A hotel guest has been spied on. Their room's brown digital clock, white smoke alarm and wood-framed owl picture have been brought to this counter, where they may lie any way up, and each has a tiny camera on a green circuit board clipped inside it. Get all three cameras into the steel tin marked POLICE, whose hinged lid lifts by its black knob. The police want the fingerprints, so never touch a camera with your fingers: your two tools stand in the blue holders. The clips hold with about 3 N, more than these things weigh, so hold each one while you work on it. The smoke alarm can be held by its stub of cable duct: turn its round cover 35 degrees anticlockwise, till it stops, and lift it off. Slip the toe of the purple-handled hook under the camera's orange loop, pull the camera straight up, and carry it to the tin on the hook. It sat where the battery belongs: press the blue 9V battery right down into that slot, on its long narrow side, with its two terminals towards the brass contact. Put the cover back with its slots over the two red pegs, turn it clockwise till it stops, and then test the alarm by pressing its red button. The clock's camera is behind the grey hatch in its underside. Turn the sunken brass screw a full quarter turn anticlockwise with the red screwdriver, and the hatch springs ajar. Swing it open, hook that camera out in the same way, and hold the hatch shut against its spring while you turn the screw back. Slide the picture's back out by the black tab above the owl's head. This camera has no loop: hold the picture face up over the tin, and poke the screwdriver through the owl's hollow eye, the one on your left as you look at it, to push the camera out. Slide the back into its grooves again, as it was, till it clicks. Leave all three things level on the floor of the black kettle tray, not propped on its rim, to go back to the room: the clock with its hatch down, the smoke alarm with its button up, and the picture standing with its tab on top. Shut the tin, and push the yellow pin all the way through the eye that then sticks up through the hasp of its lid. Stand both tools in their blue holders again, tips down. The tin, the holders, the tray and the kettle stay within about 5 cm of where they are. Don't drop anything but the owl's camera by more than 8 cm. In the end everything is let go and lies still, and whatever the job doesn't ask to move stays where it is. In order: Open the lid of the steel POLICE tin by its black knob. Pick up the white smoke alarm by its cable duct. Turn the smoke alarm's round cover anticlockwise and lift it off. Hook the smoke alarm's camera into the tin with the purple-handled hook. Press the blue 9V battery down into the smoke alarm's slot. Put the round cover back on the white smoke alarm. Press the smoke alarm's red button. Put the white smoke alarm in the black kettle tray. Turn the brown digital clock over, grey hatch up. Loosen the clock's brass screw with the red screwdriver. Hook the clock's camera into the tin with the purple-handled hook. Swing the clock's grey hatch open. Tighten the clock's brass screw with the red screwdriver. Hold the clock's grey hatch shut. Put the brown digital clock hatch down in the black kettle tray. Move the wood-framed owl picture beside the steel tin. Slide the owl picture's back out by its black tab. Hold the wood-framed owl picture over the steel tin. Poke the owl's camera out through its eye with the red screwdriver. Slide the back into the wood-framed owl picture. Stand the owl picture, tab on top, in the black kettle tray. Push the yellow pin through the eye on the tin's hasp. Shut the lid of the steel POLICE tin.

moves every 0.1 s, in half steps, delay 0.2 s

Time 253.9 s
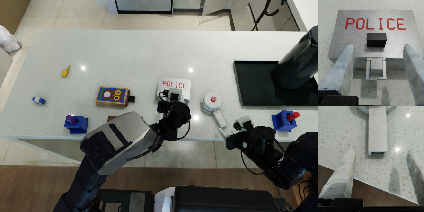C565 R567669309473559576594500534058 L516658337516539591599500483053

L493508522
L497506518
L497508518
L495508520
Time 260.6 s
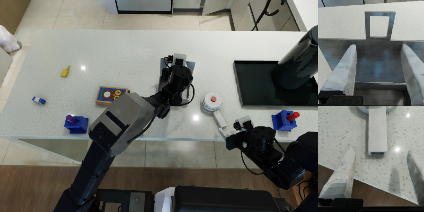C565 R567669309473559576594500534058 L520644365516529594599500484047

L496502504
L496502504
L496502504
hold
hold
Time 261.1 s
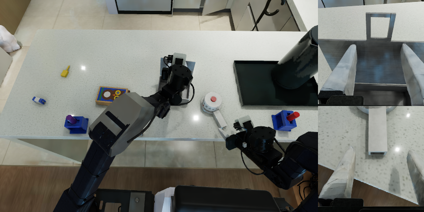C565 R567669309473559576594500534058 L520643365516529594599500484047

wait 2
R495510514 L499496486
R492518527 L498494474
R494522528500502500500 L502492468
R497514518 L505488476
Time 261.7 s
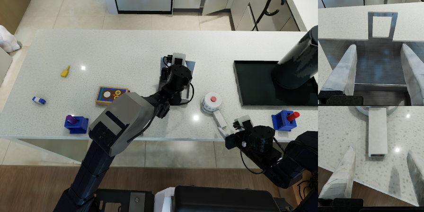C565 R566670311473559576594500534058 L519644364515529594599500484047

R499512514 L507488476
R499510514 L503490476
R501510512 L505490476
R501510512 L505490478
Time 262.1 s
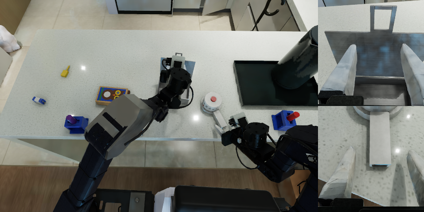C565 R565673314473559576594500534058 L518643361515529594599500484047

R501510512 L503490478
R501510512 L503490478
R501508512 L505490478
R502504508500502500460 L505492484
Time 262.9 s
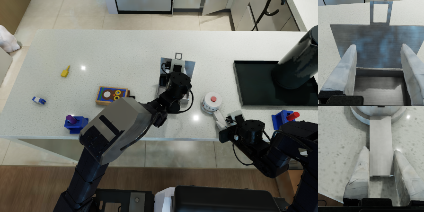C565 R564674316473558576594500534026 L518641357516529594599500484047

R504504500500502500475 L502496496
hold
hold
hold
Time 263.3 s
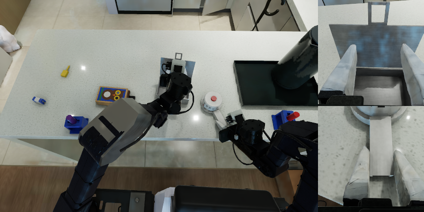C565 R564674317473558577594500534026 L518641356516529594599500483047

hold
R500472498500496500490 L495506484488506507506
R500442496498492500490 L488510469477512513506
R496438492502478502490 L485506459473516514508
R488446497508466503490 L485502459473516514506
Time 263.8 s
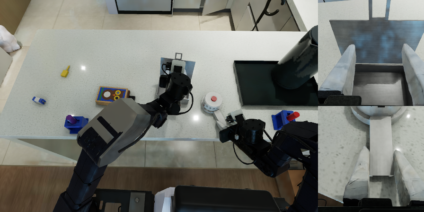C565 R564673316473561575594500535026 L518642354517534592598502481051

R490466495506464504490 L483506459473516514508
R493476490504464504490 L483508459473516514506
R494476492506464504490 L484506461473516514508
R494478492506464504490 L486506461473516516506
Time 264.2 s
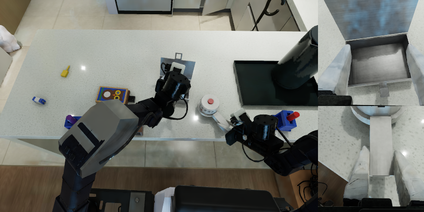C565 R562668312455562565583501556026 L516644345523554581595507469061

R490478495506464504490 L484504463473516514508
R490480495504464504490 L484504463473514514506
R486480495504462504490 L482504465473514514508
R484480497506462504490 L484504465473516514506
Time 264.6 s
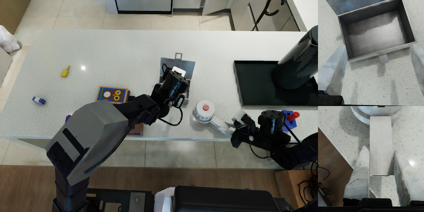C565 R560667308437561548562502578026 L513647335525573563589510455072

R476482499506462504490 L484504465473514514508
R470488502504462502490 L484506465473514514506
R454494509502460502490 L486506463473516514508
R441496516502460504490 L484510463473514514506
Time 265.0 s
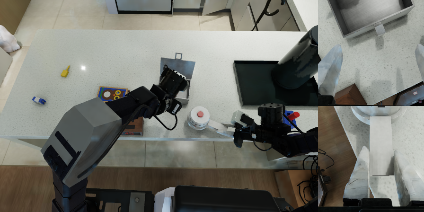C565 R557665306427560533542501591026 L510648327523585547583508444081

R427500525502468504490 L486510469477512513508
R426506529502476504490 L489510477479510511506
R427504527504480504490 L491508481481510509500
R449500517502486504490 L493508488488506507500
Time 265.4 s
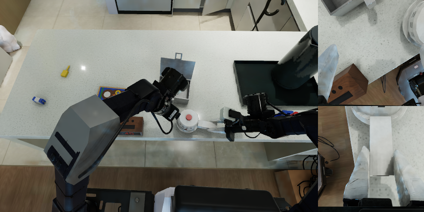C565 R547667309422560515521502598026 L508649320518594529576505435091

R455494513502488504490 L493506490490504505505
R459490511504488504490 L493506488490504505505
R456488509504488504490 L495506490490504505500
R462488506502490504490 L498506492492504502500
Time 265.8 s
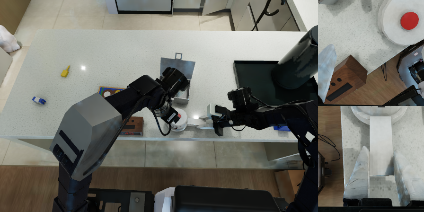C565 R538669312421560509513502599026 L507650316515597520572503431096

R468488506502490504490 L498506494494504502500
R474488504502492504490 L498504496494502502500
R476488503504492504490 L498504496494502502500
R476486503504492504490 L500504496494502502500
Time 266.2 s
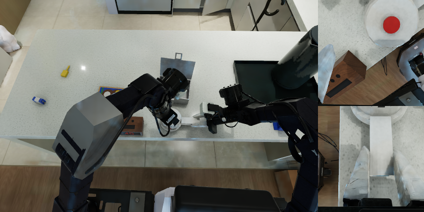C565 R533670314420560505508502600026 L506651314513598516570502429097

R476486503502492504490 L498504496494502502500
R476486501502494504490 L500504496
R482486501502496504490 L500504498
R488488499502496504490
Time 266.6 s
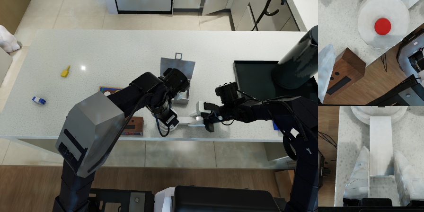C565 R530670315420560503505502600026 L506651313512598513569501428097

R492488500
R492488498
R492486498
R492486498
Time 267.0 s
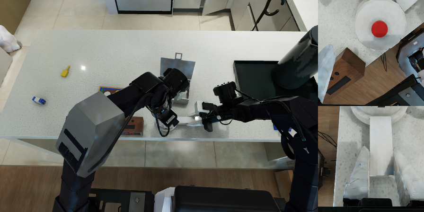C565 R529670315420560502504502600026 L506651313512599512569500428097

R494486500
R496490500
R498494500
hold
hold
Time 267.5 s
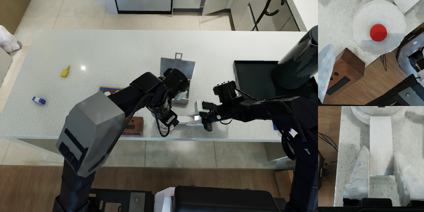C565 R528668315419559502503501600026 L506651313512599512569500428097

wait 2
R500512500
R502520502
R502528500
R504522500
R504520500
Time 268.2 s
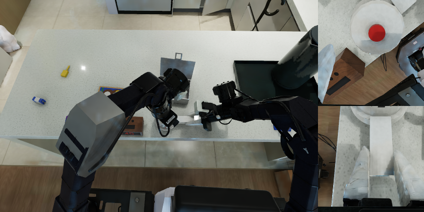C565 R528670315419558502502500600026 L506651313512599512569500428097

R502518500
R502520500
R504522500
R504522500
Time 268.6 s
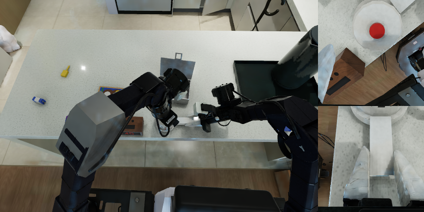C565 R528672315419558502502500600026 L506651313512599512569500428097

R504516500
R504510500
R504510500
R504510500
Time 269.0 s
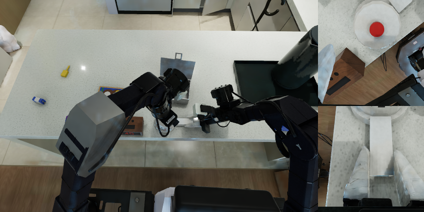C565 R528674315419558502502500600026 L506651313512599512569500428097

R504510500
R504508500
R504506500
R502504500
R502504500
R502504502
R502504502
R502504500
R502504500
hold
L502522506500502500500
R502504500 L503542510
L502556508
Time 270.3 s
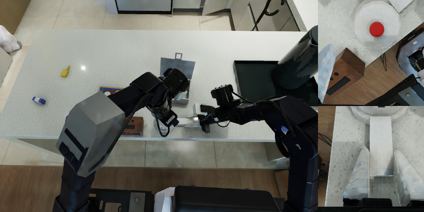C565 R528674315418558502502500600026 L506652314513598513569500427097

L502554504
L502532502
L500526502
L502526504
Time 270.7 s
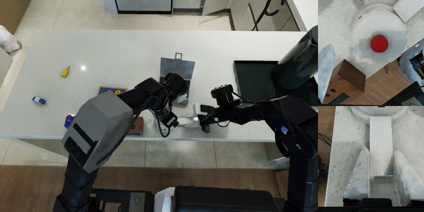C565 R528674315418558502502500600026 L507660315512599512569500427097

L502528502
L500518498
L500514500
L502512502
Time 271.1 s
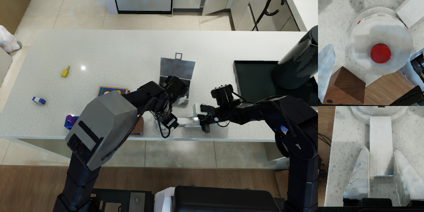C565 R528674315418558502502500600026 L507665316512599512569500427097

L502516500
L502518500
L502518500
L502514500
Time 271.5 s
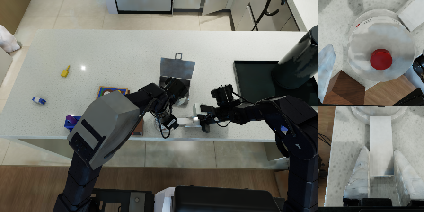C565 R528674315418558502502500600026 L508668316512599512569500427097

L500508498498500500460
L500502498498500500460
L500500500500500500460
L498500500500500502460
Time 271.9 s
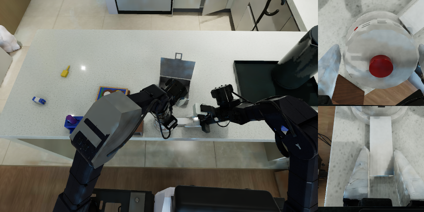C565 R528674315418558502502500600026 L508669316513599511569500427079

L498502500500500502460
L500502500500500500460
hold
hold
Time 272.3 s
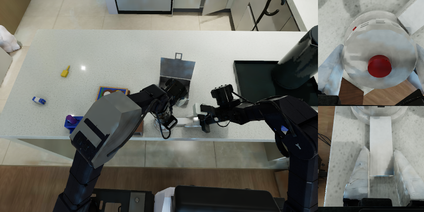C565 R528674315418558502502499600026 L508669316513599511569499427074

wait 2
L500500498500486500490
L502500498500472500490
L502500498500468502490
L502500498500468502490
L500502496500466502490
L500500496500466502490
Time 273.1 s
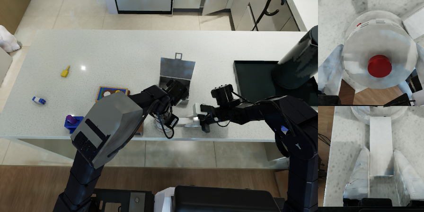C565 R528674315418558502502499600026 L508669316510599513583499445074

L502500496500468502490
L502502496498468502490
L502502496498468500490
L502502496500468500490
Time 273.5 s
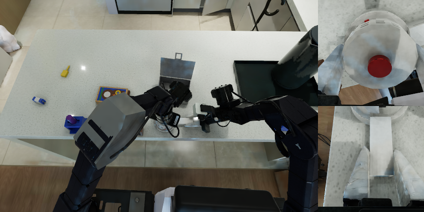C565 R528674315418558502502499600026 L508669317506599515595499468074

L502494496500484502490
L502490494498500502490
L502480496
L502470496
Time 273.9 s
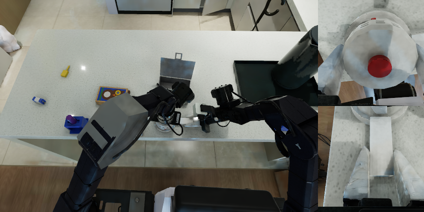C565 R528674315418558502502499600026 L508669317504599516598499481074

L502448496
L504430496
L506444500
L510470501506502496490
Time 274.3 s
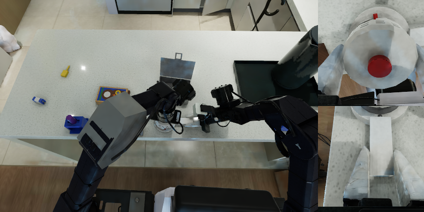C565 R528674315418558502502499600026 L507664316502599513598501481074

L506490498
L504494498
L504496498
L504496498
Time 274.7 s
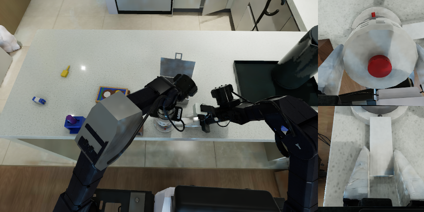C565 R528674315418558502502499600026 L508659316504599515598500480074

L504496498
L502496498
hold
hold
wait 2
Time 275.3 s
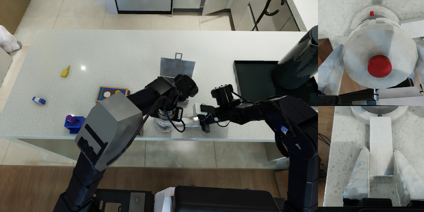C565 R528674315418558502502499600026 L508659316504599516598499480074

hold
L474484508500504500490
L451470515500510500490
L453470519
L443478520500506498490
L435486518498514498490
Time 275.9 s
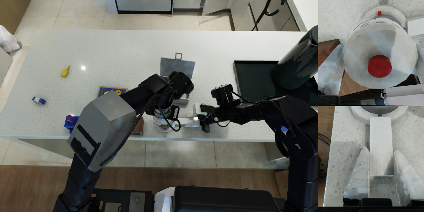C565 R528674315418558502502499600026 L502654318504598517597500475074

L427486521498510500490
L425488525500510500490
L425498523500512498490
L425504521500510498490
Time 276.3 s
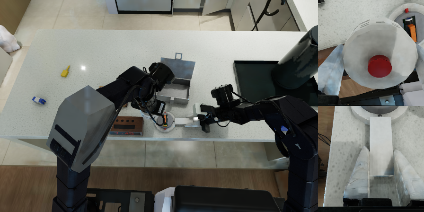C565 R528674315418558502502499600026 L492652321506599516593500464074

L423504521500510500490
L425504521500512500490
L427504523500510500490
L425504521500510498490
